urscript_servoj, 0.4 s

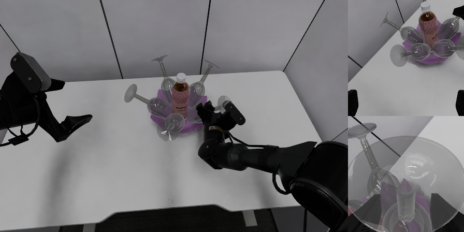R joints 40 113 -54 74 -51 5, 438 -155 134, 90 -21 -38, -42 -65 -64, 50. L joints 5 70 -69 -42 57 76, 335 214 339, 61 -51 -60, -75 -61 -25, 99. Camera 28 8 702, 57 -4 -82, -7 -100 0
servoj([0.7017, 1.9729, -0.9501, 1.2829, -0.8847, 0.0789]) # right
rq_move(127) # right
servoj([0.0856, 1.2139, -1.2068, -0.7372, 0.9956, 1.3236]) # left
rq_move(0) # left

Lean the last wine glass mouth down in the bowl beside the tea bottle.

servoj([0.8166, 1.9093, -0.8780, 1.3800, -0.9477, 0.0703]) # right
rq_move(126) # right
rq_move(1) # left
